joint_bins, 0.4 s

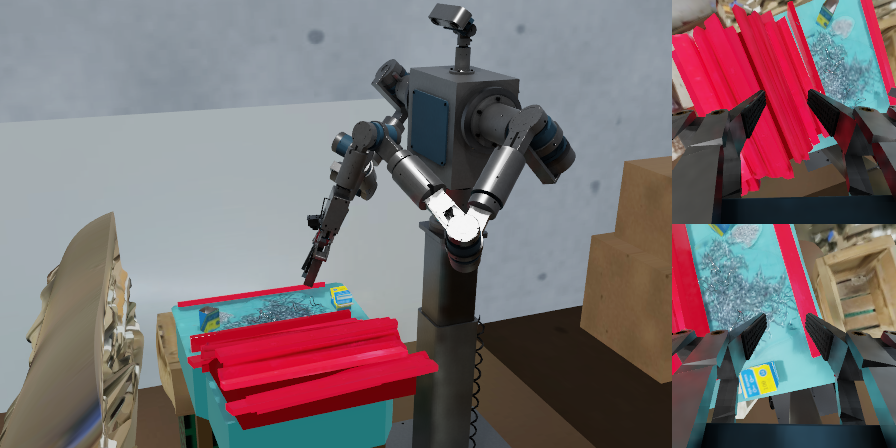R joints 135 -104 -133 -88 0 113 62, 425 -47 87, 46 -6 -89, -29 -96 -8, 52. L joints -137 -65 145 -117 -42 104 -47, 512 256 212, 32 -12 -94, -34 -94 0, 56. Camera 982 1739 908, -32 -88 -34, -94 34 0

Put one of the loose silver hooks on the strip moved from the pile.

160 115 178 202 158 125 204 141 128 128 128 128 128 128 128 158
